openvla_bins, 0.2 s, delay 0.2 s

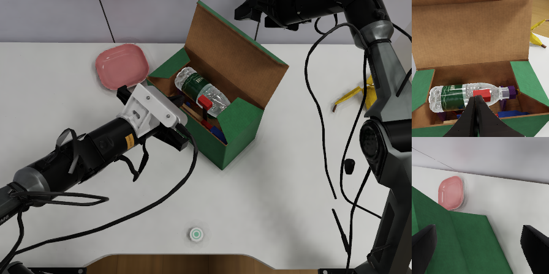R 102 -248 765, -63 -5 77, 77 -1 63, 85. L -54 -68 709, 61 -45 65, 74 62 -26, 0. Camera 856, 1 -39 -92

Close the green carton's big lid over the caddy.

127 136 143 129 129 128 203 128 128 128 128 127 127 0
